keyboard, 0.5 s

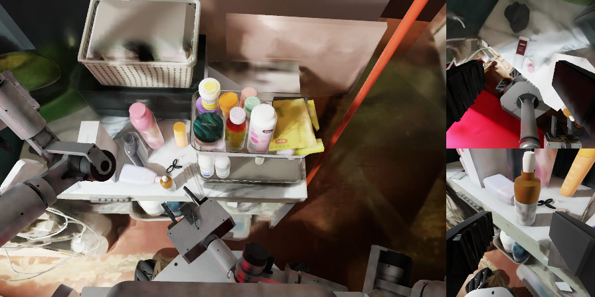R -120 881 204, -56 47 68, 77 0 63, 60. L -451 700 312, -3 100 -3, 76 4 65, 72. Camera 933, 0 93 37, 100 0 0

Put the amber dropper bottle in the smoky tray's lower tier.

R> a30 f22 w41 q4 x1
